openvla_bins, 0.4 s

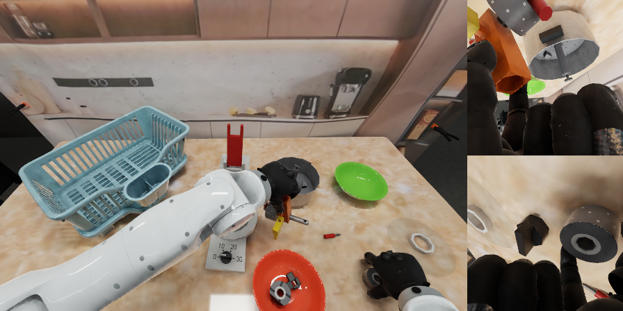R 384 331 515, 0 70 71, -39 66 -65, 64, tips -26 -115 192, -20 -186 191, -10 -141 106, 3 -138 95, 18 -131 88. L 134 125 513, 38 79 48, 52 -61 60, 25, tips -4 135 182, -2 172 178, -14 141 92, 4 140 85, 17 139 82. Camera 615, 0 -70 -71

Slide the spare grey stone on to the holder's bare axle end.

128 128 128 128 128 128 166 128 128 128 128 128 128 128 128 128 128 128 128 128 128 128 128 128 128 128 128 128 16 128 128 128 128 128 128 128 128 128 128 128 128 128 128 128
